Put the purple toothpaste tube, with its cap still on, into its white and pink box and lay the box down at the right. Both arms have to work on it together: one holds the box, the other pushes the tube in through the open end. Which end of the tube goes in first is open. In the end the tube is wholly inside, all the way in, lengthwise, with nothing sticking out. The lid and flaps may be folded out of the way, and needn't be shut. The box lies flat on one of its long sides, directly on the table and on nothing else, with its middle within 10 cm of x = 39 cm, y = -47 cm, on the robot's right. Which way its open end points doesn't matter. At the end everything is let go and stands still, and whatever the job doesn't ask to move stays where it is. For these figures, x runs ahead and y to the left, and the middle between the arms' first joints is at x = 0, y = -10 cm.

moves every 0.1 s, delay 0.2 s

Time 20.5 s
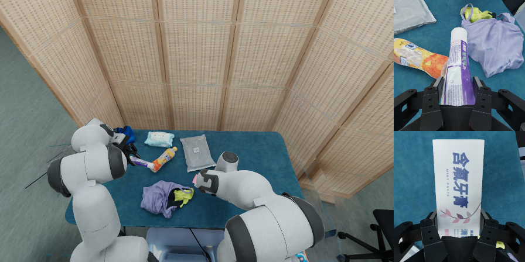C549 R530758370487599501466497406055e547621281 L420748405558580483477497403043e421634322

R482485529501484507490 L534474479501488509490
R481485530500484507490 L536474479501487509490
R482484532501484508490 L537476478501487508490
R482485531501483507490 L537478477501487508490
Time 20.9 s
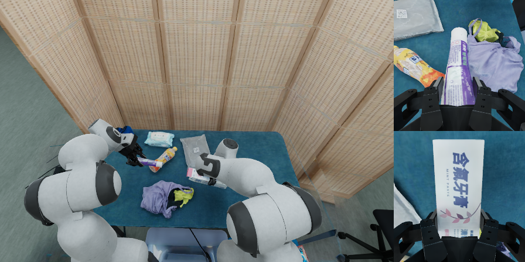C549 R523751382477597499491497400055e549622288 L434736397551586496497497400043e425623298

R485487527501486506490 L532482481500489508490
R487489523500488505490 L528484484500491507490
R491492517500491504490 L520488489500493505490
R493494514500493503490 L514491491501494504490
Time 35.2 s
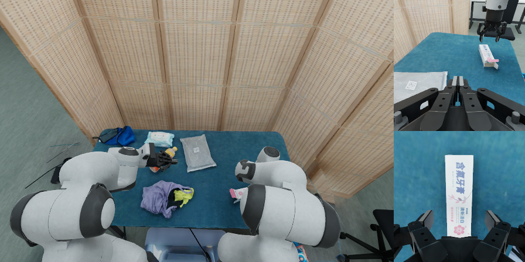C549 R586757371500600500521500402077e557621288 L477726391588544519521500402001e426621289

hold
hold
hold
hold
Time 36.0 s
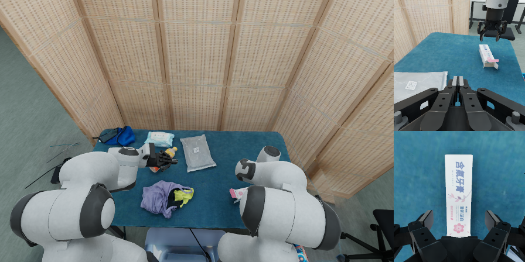C549 R586759371500600499521500402077e557621287 L477726391588544519521500402001e426621289

hold
hold
hold
hold
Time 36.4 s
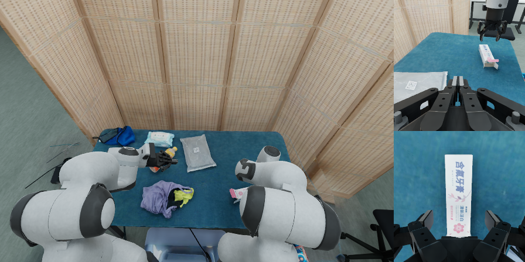C549 R586759371500600499521500402077e557621287 L477726391588544519521500402001e426621289

hold
hold
hold
hold
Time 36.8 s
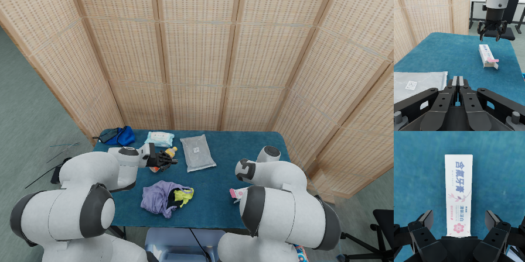C549 R586759371500600499521500402077e557621287 L477726391588544519521500402001e426621289

hold
hold
hold
hold
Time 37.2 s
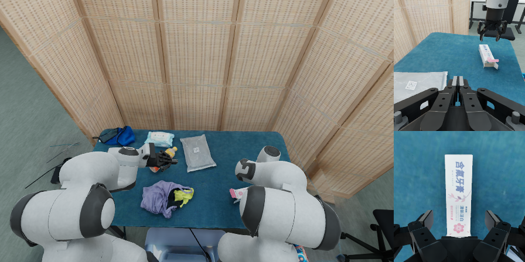C549 R586759371500600499521500402077e557621287 L477726391588544519521500402001e426621289

done
